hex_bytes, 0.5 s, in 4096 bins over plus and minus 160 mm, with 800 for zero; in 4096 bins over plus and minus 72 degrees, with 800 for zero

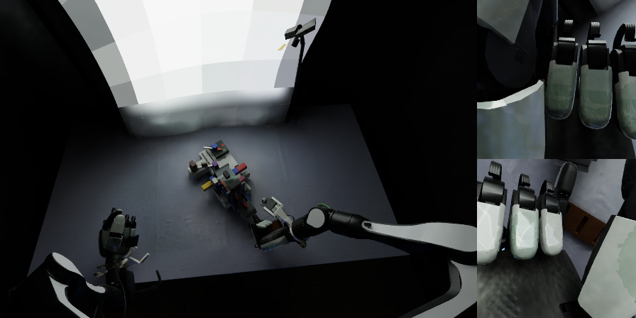R 69 860 244, 1 70 71, 51 -61 60, 49, tips 50 112 67, 57 41 74, 21 75 0, 32 74 -16, 44 72 -32. L -347 759 202, -8 -85 52, -38 51 77, 11, tips 37 -90 65, 38 -58 71, 15 -76 5, 31 -74 -7, 46 -73 -20. Camera 953, 0 89 45, 100 0 0

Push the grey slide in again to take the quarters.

69D80165B7FD8047FB6CB800800800800800800800800800800800800800800800800800800800800800D628017F4803800800800800800800800800800800800800
